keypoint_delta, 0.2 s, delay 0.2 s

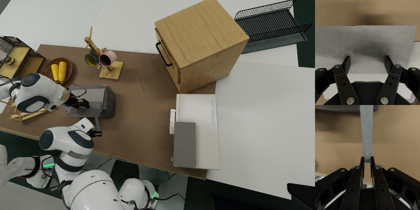R -469 803 137, 0 98 22, 100 0 -1, 14. L -583 784 299, 1 100 0, -100 1 3, 70. Camera 921, -14 93 34, 99 15 0

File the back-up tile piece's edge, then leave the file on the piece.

R429504510514500506487500506 L500503500502500498493501499
